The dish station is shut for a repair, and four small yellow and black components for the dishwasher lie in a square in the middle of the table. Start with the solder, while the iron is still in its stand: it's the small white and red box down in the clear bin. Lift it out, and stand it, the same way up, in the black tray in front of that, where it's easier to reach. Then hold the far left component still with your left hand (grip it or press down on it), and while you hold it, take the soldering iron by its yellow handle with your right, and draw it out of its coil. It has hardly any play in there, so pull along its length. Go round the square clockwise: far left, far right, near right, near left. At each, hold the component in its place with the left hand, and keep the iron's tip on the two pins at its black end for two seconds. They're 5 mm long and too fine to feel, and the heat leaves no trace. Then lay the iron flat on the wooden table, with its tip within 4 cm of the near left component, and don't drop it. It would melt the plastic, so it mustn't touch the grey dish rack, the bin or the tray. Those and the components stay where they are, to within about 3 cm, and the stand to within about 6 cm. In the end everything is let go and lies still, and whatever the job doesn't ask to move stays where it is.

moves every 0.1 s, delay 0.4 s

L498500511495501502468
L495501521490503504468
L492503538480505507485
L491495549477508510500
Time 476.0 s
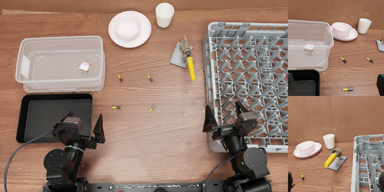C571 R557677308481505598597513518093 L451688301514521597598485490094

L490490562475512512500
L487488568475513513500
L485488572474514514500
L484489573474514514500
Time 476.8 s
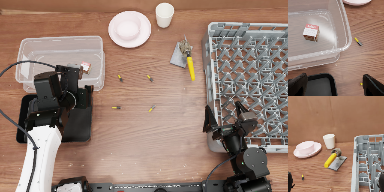C571 R557677308481505598597513518093 L444693331517578560598491483063

L492529532490507509500
L494529524493505507500
L497523516496504505500
L499518512497503504500
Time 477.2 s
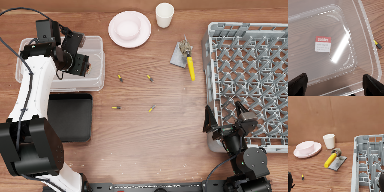C571 R557677308481505598597513518093 L439698348513592537597496475063

L500509509499502502500
L501503508
L501500506
L501499506
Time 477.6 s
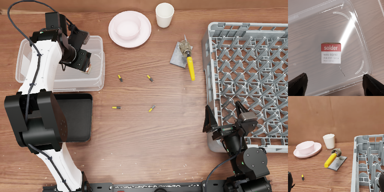C571 R557677308481505598597513518093 L437707354509596527596500471063

L501500506
L501500504
L502501502
hold
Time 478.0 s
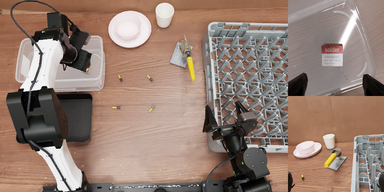C571 R557677308481505598597513518093 L436709355508596526595501470063

hold
hold
hold
hold
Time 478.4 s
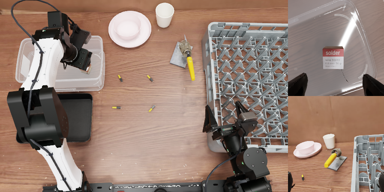C571 R557677308481505598597513518093 L437709356508596527595501469063

L499509501
L499517503
L498527504
L498535500498499500500
L499539495496499500500
L499539491495499500500
L500533491496499500500
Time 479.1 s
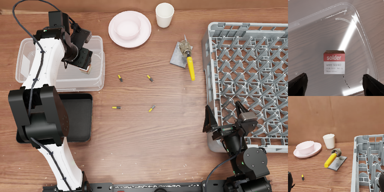C571 R557677308481505598597513518093 L437710359508595529595502469063

L500528491497499500500
L500523491497499500500
L500521490497499499500
L501517490497499499500
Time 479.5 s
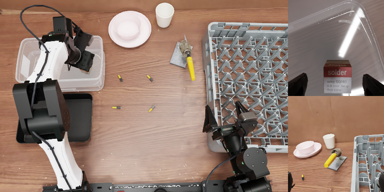C571 R557677308481505598597513518093 L436720360507595529595502470063

L501513490497499499500
L501511491497499499500
L500510492
L500510492
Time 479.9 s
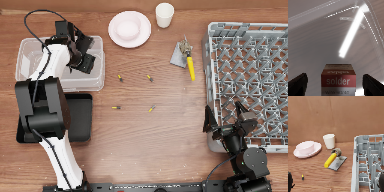C571 R557677308481505598597513518093 L436724360507595529595503470063

L500509492
L500508493
L500505495
L500502498
hold
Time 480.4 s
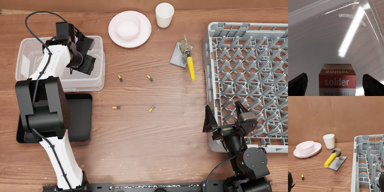C571 R557677308481505598597513518093 L436726360507596528595502470063

hold
hold
L500500500500500500460
L500500500500500500460
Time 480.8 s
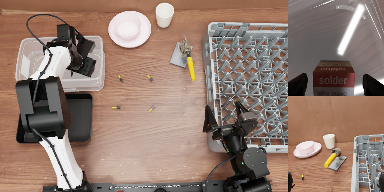C571 R557677308481505598597513518093 L436727358507596526595501470063

L500500500500501500480
L500499500500501500493
L501499500500501500493
L501499500500501500493
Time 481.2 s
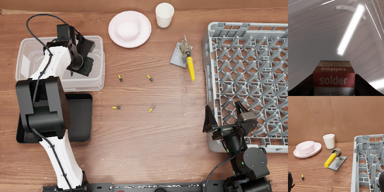C571 R557677308481505598597513518093 L436727358507596526596501470036

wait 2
L500491502502500500490
L500483504504500500490
L499467506507500501490
L499451508510500501490
L499427505508500501490
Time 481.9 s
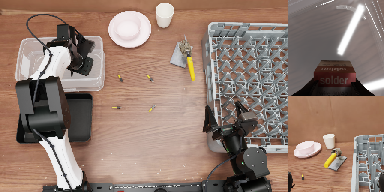C571 R557677308481505598597513518093 L436727358507596526596501470029

L499410502505500500490
L495406490505500500490
L492409478507500500490
L488432454507501500490
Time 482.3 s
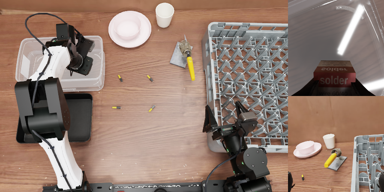C571 R557677308481505598597513518093 L437724357507596526595501470029

L483452443508500500504
L483474430506501500500
L485487429504502500490
L487500436504502500490
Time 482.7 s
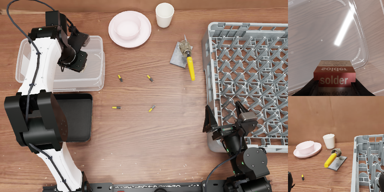C571 R557677308481505598597513518093 L436702348507598521595499470029

L489507442505503500490
L492521455504503500504
L494531465504503500500
L498537479503503500490
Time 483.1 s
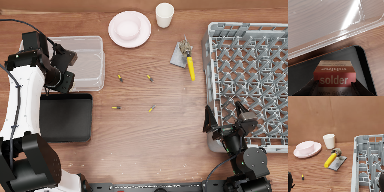C571 R557677308481505598597513518093 L430696324507597523596500472029

L500538486502503500490
L500534493503502500490
L500533494502501499504
L500531494
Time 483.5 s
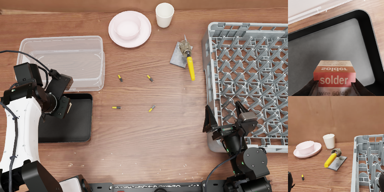C571 R557677308481505598597513518093 L427706309507597524596500472029

L501528494500501499490
L501522497
L500519498
L500514499501500499504
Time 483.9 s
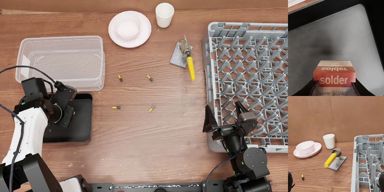C571 R557677308481505598597513518093 L426719307506596526595502470029

L500511499
L500505500501500499490
hold
L500502499
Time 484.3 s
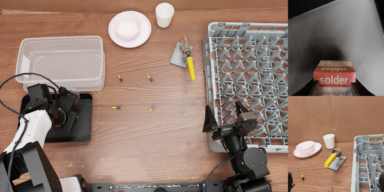C571 R557677308481505598597513518093 L427728306507596526595501470029

L500502499500500499504
L500502499
L500502499500500500490
L500502499
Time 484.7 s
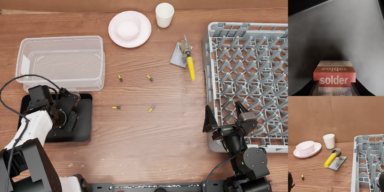C571 R557677308481505598597513518093 L427729306507596526595502470029

L500502498
L500502498500500500504
R500500500500500500460 L500502498499500500522
R500500500500500500460 L500502498499500500521
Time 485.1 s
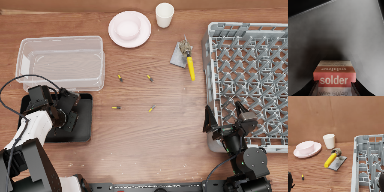C571 R557677308481505598597513518093 L427729306507596527595501470029

R500500500500500500477 L500500498500500500512
L499497501
L499497501
L498496502
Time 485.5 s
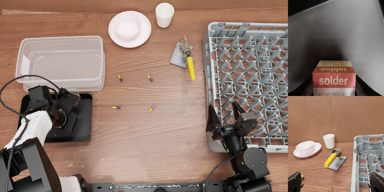C571 R557677308481505598597513518064 L427729306508596526595501470043

L498496502
L499496502
L498488506505500502500
L497479509508500503500
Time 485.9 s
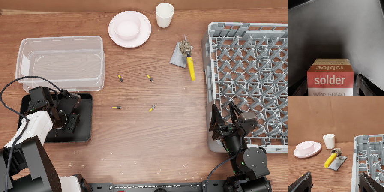C571 R557677308481505598597513518050 L427730305508596525595500470049

R497501507494500499500 L497464508507500503500
R495502513488500498500 L499455505504500502500
R492501522481501496500 L517452507499508501500
R489491527479501497500 L533450513496517501500
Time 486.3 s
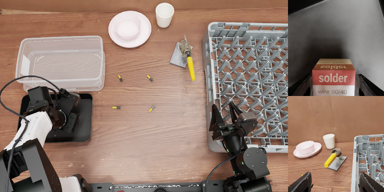C571 R557677308481505598597513518050 L426728306507596529595503470049

R487488532477502497500 L553465518497527503500
R486490534475502497500 L563478523500533505500
R485490535476502498500 L565490527500536506500
R485489537476503498500 L563496529498537507500
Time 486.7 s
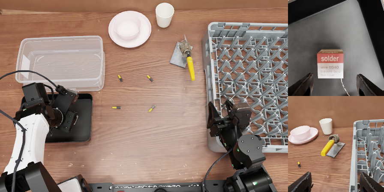C571 R555683312482526595598511516050 L430716304508596527594502466049

R484489537476502498500 L553501541499537508500
R482489538477502498500 L546504551499538508500
R481489539477502499500 L532508558500536507500
R481492539476502499500 L524511561500535507500
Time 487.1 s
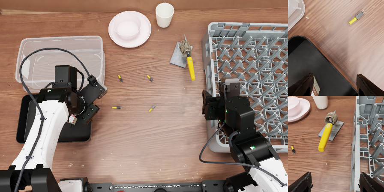C571 R551687324488564576599507510050 L454709312515597519571503430049

R481496542477502499500 L518513557501531506500
R481501544477502499500 L516515553501529505500
R483508541482502500500 L514520542501523504500
R486513539487502501500 L512524536501519504500
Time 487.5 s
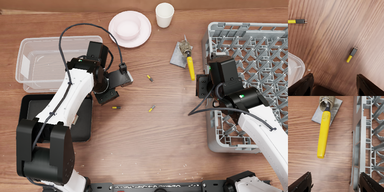C571 R547688335496587549600501506050 L467711330516598511541504409049

R491514530492503501500 L510526525500513503500
R495514525496503502500 L508526518500509503500
R497511518498502502500 L507522512500506502500
R498509514 L507518511501504502500
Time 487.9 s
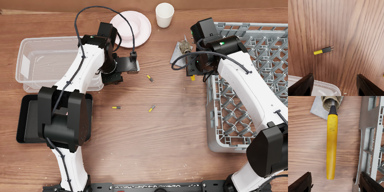C571 R542692345500596526600498506050 L470716345516598508520505402049

R498504510 L506511509501503502500
R498501507 L506507507
R499498507 L505505506
R499498507 L505505506
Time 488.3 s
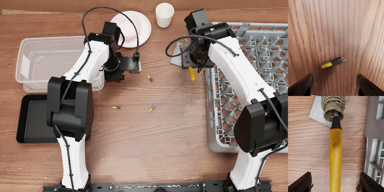C571 R541698352501598520600498505050 L471724349515599506512504401049

R499498507 L505505505
R498498507 L505505505
R499498507 L504504503
R499500504 L502503502
R499500502
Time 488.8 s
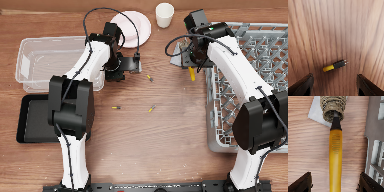C571 R541699352501598519600498505050 L472724350515599506511505401049

hold
hold
hold
hold
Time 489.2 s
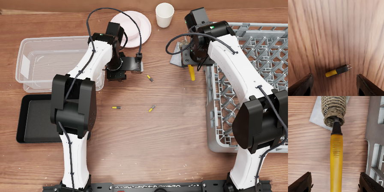C571 R540699354500598520600499505050 L473725351514599506510505401049

R500505502 L501500500499500499460
R500510504 L502501500499500499460
R500516506 L502502499499500499472
R502521506 L501504497498500499490
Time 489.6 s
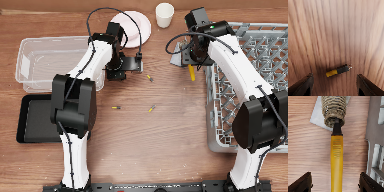C571 R540699354499598520600500504050 L472725351513599506510505401049

R503524503 L501505496
R503525500 L501506496
R503524496496500498500 L500508495497500500500
R503523495496500498500 L499511494496500501500
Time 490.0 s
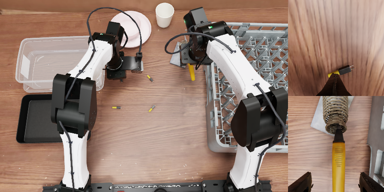C571 R539701357499597523600500504050 L473726352513599507510505401000

R504520494497500498500 L499514493496500501500
R504518493497500499500 L499512494496500501500
R504515492496500499500 L499510494496500501500
R504512492496500498500 L499509495497500501500
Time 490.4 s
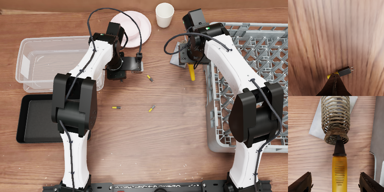C571 R539706360499597523600501504050 L473728351513599505510504401000

R504510492497500498500 L499507496
R504509492497500499500 L499507495
R503508492497499499500 L499507494
R503508492497499499500 L499507494
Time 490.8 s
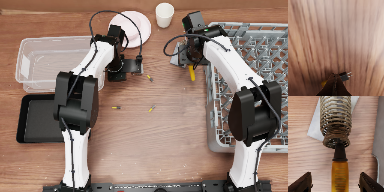C571 R539708360499597523600501503050 L472730351513599503510502400000

R503506494 L499507494
R502503496 L499507494
R501501498 L499507495
L499506495
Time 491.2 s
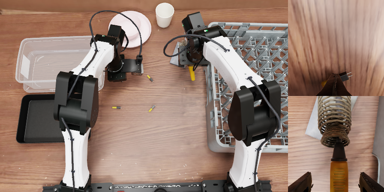C571 R540710359499598522600500503050 L472730351513599503510502400000

L499506495
L499506495
R500498501 L499506495
R500498501 L499506495
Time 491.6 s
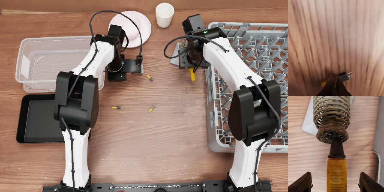C571 R540711358500598520600500503050 L472731351512599503510502400000

R500498501 L499506495
R500498501 L499506495
R500498501 L499506495
R500498501 L499506495
R500498501 L499506495
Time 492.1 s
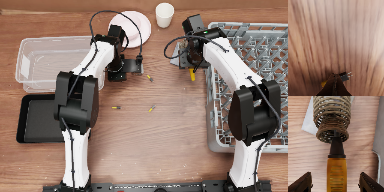C571 R540711358500598520600500504050 L472731351512599503510502400000

R500498501 L499506495
L499506495
R499498500 L499506495
L499506495
L499506495
L499506495
L499506495
L499506495
R500498500500500500460 L499506495
R500498500500500500460 L499506495
R500498501501501500471 L499506495
R499498501501500500482 L499506495
R499499500500500500482 L499506495
R499499500500500500482 L499506495
R500498501 L499506495
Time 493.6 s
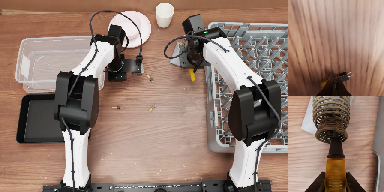C571 R540711358500598520600500504019 L472731351512599503510502400000

L499506495
R499492498502500500490 L499506495
R499486495503500501490 L499506495
R500484489503500501490 L499506495
R501483485503501501490 L499506495
R501482482503501501490 L499506495
R500483480504501500490 L499506495
R499482475504501500490 L499506495
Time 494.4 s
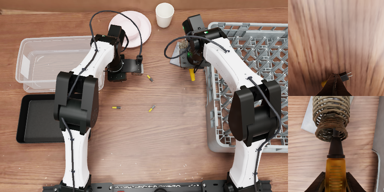C571 R541711357499598519600500504019 L472731351512599503510502400000

R499482472504501500490 L499506495
R499481468504501500490 L499506495
R499481466504501500490 L499506495
R500481463504501500490 L499506495
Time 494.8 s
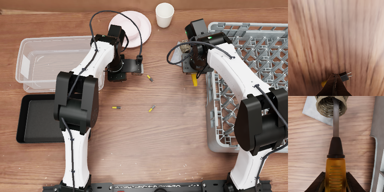C571 R541708350499598519600501504019 L472731351512599503510502400000

R500482461503502500490 L499506495
R501483463503502500490 L499506495
R501485466503502499490 L499506495
R502489473502502499490 L499506495
